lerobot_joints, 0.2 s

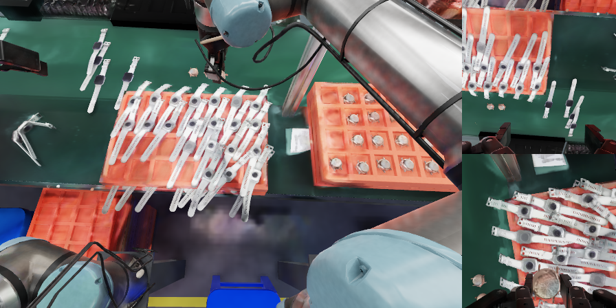R joints 111 -76 85 -101 -90 -57, 515 36 246, 4 1 -100, -98 20 -4, 35. L joints 73 -127 111 -102 -82 -15, 368 370 416, 49 0 -87, -1 100 0, 88. Camera 76 -5 737, 39 1 -92, 1 -100 -1
{"right_j1.pos": 111.1, "right_j2.pos": -75.9, "right_j3.pos": 84.8, "right_j4.pos": -101.5, "right_j5.pos": -90.1, "right_j6.pos": -57.0, "right_grip.pos": 40, "left_j1.pos": 73.3, "left_j2.pos": -126.9, "left_j3.pos": 111.1, "left_j4.pos": -102.3, "left_j5.pos": -82.0, "left_j6.pos": -15.3, "left_grip.pos": 100}

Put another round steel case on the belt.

{"right_j1.pos": 112.9, "right_j2.pos": -59.7, "right_j3.pos": 66.9, "right_j4.pos": -99.8, "right_j5.pos": -90.2, "right_j6.pos": -52.5, "right_grip.pos": 12, "left_j1.pos": 73.3, "left_j2.pos": -126.9, "left_j3.pos": 111.1, "left_j4.pos": -102.3, "left_j5.pos": -82.0, "left_j6.pos": -15.3, "left_grip.pos": 100}
